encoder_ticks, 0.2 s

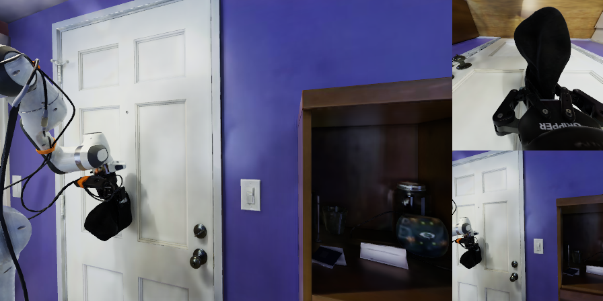R joints 10 -11 25 -142 -3 149 22, 444 292 31, 29 8 -95, -27 96 0, 61. Camera -65 -654 293, 84 55 -1, 55 -84 -1
2160,1924,2331,434,2009,3745,2304,61

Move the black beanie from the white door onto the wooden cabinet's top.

2165,1907,2328,424,2021,3739,2296,21
